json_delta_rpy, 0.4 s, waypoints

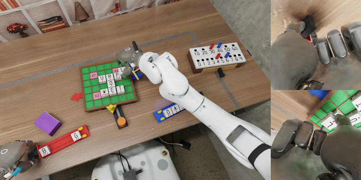R 594 -90 98, 3 0 -100, -99 10 -3, 30, tips -62 -144 230, -60 -183 231, -30 -138 133, -6 -138 135, 8 -150 123. L 393 350 22, 0 0 -100, 99 14 0, 15, tips -60 153 217, -62 179 220, -35 150 122, -17 156 123, 5 158 114. Camera 173 11 783, 41 -15 -90, -35 -94 0

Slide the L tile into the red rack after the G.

{"right": {"position": {"x": -40.8, "y": 40.8, "z": 7.1}, "rotation": {"roll": 0.3, "pitch": -5.4, "yaw": 2.8}, "grip": 0.24, "thumb": {"thumb_x": -0.4, "thumb_y": 0.7, "thumb_z": 0.2}, "index": {"index_x": -0.1, "index_y": -0.1, "index_z": 0.0}}, "left": {"position": {"x": 0.0, "y": -0.2, "z": -0.1}, "rotation": {"roll": 0.0, "pitch": 0.0, "yaw": 0.1}, "grip": 0.11, "index": {"index_x": 0.0, "index_y": -0.1, "index_z": 0.0}}}
